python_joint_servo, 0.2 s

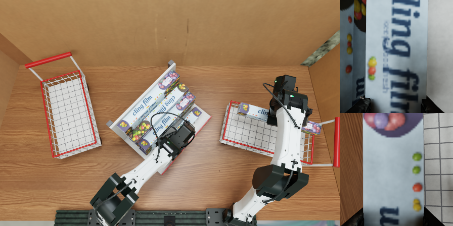R joints -16 120 117 -79 25 91, 392 -445 190, 1 -45 -90, -94 30 -16, 37. L joints -43 112 75 -29 -14 4, 352 -27 63, 45 -9 -89, -64 -72 -25, 37. Camera 151 2 988, 32 0 -95, -1 -100 0
right.servo_j([-0.282, 2.100, 2.048, -1.377, 0.440, 1.585])
right.gripper.move(0.037)
left.servo_j([-0.746, 1.951, 1.310, -0.510, -0.240, 0.075])
left.gripper.move(0.037)

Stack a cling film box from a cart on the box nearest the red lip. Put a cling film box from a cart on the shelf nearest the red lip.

right.gripper.move(0.000)
left.servo_j([-0.753, 1.970, 1.312, -0.489, -0.166, 0.045])
left.gripper.move(0.000)
